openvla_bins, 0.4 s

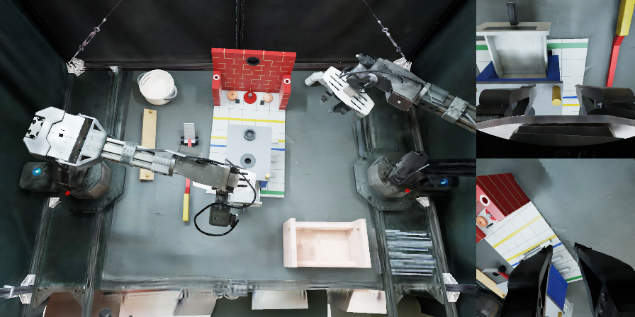R 255 -150 880, -21 16 97, 76 65 5, 25. L -30 49 852, 0 8 100, -100 -8 1, 48. Camera 965, 1 -33 -95

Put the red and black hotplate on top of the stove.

128 128 128 128 128 128 104 128 114 99 128 130 130 197
